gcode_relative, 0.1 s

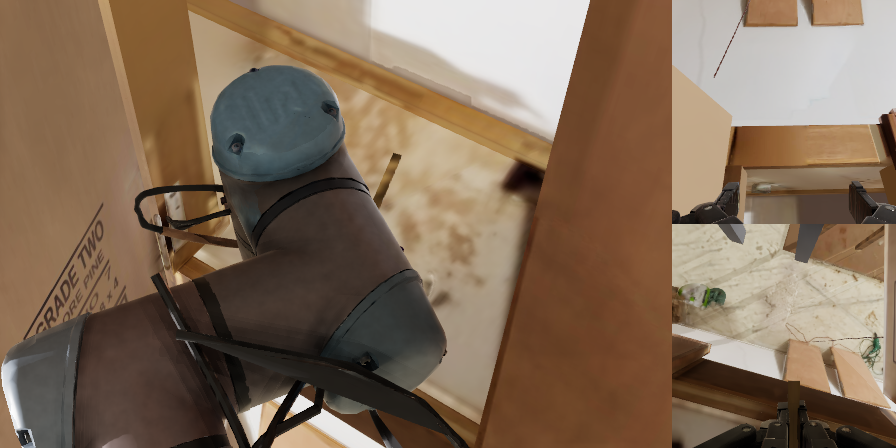R 473 251 103, 13 3 -99, -27 96 0, 9. L 254 599 101, 85 3 -52, -1 100 3, 88. Camera 149 1 764, 52 37 -77, 57 -82 0

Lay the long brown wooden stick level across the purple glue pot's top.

T1 G91 G1 X0.3 Y-1.9 Z0.2 A0.0 B0.0 C0.0 S0.0
